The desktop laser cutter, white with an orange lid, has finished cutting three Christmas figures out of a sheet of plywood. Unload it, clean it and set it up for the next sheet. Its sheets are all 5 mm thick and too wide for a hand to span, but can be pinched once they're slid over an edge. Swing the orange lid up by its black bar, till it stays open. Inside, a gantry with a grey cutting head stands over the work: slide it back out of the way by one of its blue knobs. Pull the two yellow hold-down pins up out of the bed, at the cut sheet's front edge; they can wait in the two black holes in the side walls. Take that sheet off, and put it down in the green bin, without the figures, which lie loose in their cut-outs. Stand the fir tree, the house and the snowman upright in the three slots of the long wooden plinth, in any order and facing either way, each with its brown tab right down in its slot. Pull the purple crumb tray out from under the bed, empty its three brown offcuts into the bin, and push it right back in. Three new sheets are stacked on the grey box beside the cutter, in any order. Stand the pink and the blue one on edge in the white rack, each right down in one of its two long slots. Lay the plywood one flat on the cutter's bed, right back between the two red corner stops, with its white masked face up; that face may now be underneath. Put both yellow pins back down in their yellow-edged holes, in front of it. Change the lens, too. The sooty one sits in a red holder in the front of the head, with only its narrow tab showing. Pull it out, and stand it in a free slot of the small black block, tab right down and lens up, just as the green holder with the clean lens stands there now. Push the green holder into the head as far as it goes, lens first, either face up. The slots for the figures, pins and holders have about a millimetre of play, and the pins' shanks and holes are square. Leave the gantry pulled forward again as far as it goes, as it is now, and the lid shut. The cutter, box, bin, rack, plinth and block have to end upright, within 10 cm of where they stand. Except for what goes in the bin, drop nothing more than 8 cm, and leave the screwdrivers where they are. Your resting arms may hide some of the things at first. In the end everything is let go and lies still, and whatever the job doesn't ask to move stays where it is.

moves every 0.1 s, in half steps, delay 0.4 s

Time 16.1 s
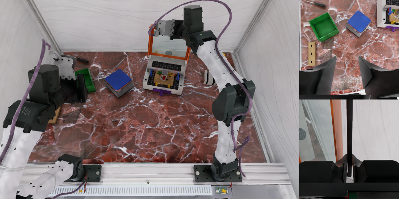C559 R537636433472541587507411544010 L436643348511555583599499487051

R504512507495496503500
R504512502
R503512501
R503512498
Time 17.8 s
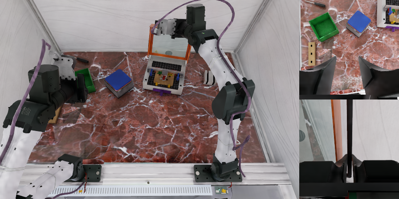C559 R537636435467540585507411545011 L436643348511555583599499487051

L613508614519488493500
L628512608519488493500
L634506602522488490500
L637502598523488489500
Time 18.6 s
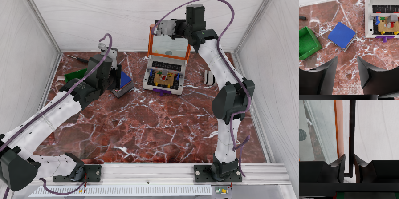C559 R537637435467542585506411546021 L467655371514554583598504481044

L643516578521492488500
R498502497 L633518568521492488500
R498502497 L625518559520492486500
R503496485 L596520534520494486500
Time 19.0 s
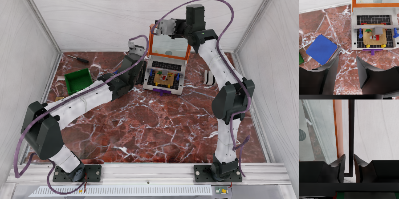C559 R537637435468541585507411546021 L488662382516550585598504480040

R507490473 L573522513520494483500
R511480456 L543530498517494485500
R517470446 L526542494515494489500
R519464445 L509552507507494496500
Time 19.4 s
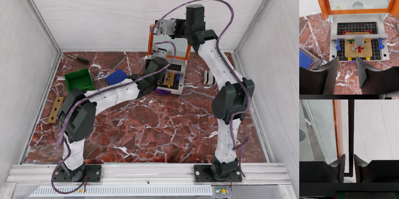C559 R537637435468541586508411545020 L513673392519545588597504477038

R525460448 L499554522502492499500
R524460463 L495542535502492499500
R524462474 L495530540502492499500
R521462485 L496520541503494498500
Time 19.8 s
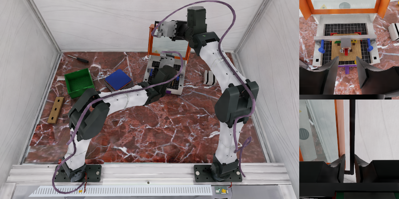C559 R538636431467541585508411546021 L521679391522538590597501476038

R522464490505502497500 L495510547503494498500
R522464490505502497500 L495492542504494495500
R522464490505502497500 L498486532504496495500
R521462492508502498500 L499482522504496495500
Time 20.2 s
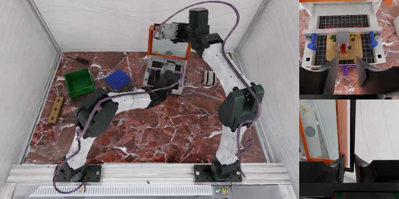C559 R538636426466543583508413548022 L523689392521540589597502476038

R519464496508502498500 L499482519
R514466501509502499500 L499482519
R500466504512500500500 L498482517
R492466507513498502500 L497484515
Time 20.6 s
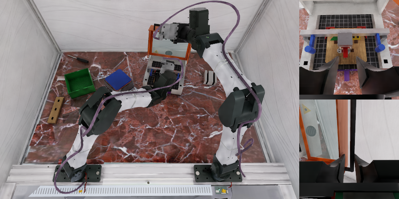C559 R538636425466544583507413549022 L522691395520539590597502478038

R494466506513498502500 L494492513
R494466506513498502500 L495500507
R493468504513498502500 L497502502
R494468506513500502500
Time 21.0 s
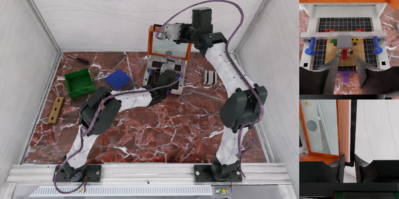C559 R542636424468547583507414551022 L523690396520538590598501478038

R494468506511500503500
R494472506510498501500
R493476504508498502500
R491482505505498501500
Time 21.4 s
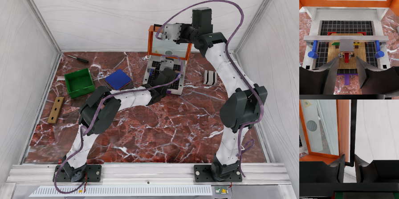C559 R542636424468546583507414551022 L522689398519537591598500479038

R492484502
R494490501
R494494501
R494494501
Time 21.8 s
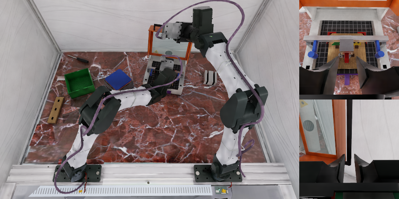C559 R542634425469544584507413548022 L522689398519537591598500479038

R494494501
R498494504
R498494504
R499494505
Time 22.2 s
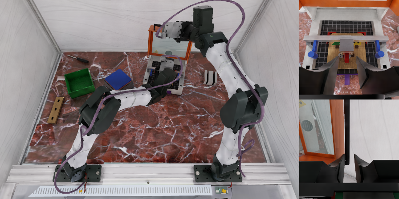C559 R542633425469543584507412548022 L522689398519537591598500479038

R499496505
R499496505
R499496505
R499496505
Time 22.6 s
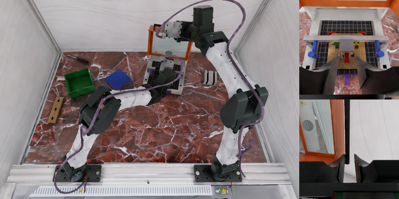C559 R542633424469544584507413548022 L522689398519537591598500479038

R499496505 L498494501
R499496505 L498488501
R499496505 L498488501
R499496505 L498490501
R499496505 L498488501
R498496504 L498490501
R499496503 L498490501
R498496501 L498490501
R498496501 L498490501
R497496502 L500488500
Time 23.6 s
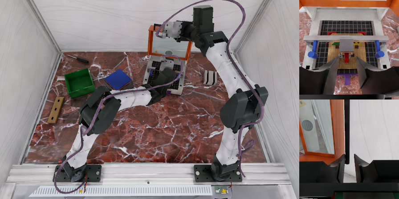C559 R542633425469544584507413548022 L522689398519537591598500479038

R498496501 L501488502
R498496501 L501486502
R497496499 L501488502
R497496499 L500490500
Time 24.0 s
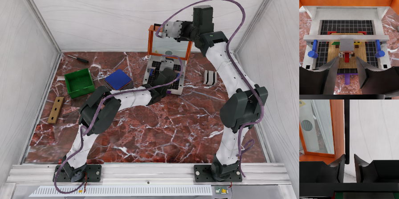C559 R542633425469544584507412548022 L522689398519538590598501479038

L500490500
L500492500
L500490500
L500492500
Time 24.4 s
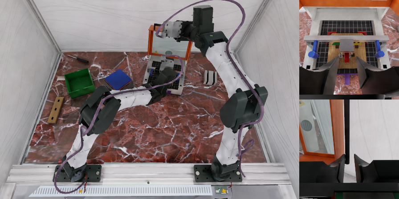C559 R542633425469543585507412548022 L522689398519538590598501479038

L500492500
L500492500
L500496500
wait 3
L500502500500500500462
L501502502502500499462
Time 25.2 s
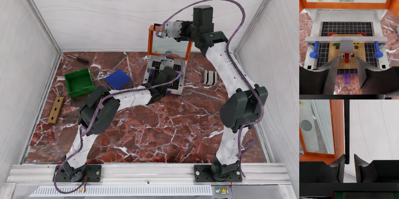C559 R542633425469543585507412548022 L522687398519538591598500479038

L500502500500500500476
L500502500500500500491
R499500498 L501502502502498499491
R501502497499500503500 L501500502502498499491
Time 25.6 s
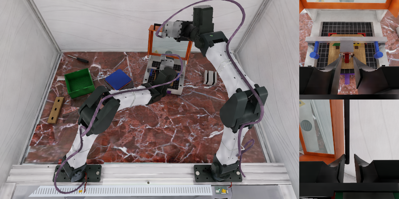C559 R542633425469543585507412548022 L522687398519538591598500479017

R504514484489506509500 L501500490
R508526470478510518500 L500500477
R518542441460518530500 L495502468
R527560412443526541500 L488502460
R539576380424532552505 L490504455
R548598353408538556505 L488504456
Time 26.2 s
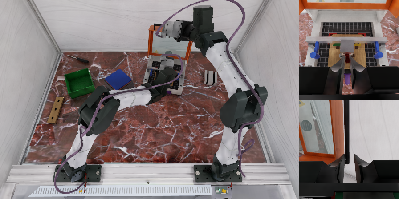C559 R542633425469543585509413548022 L522687398519537591598501479010

R559622343394542560506 L489504458
R560642337386546562500 L494506457500500496492
R556652335380546564505 L499510466
R551650331381546565500 L504512475496502498492
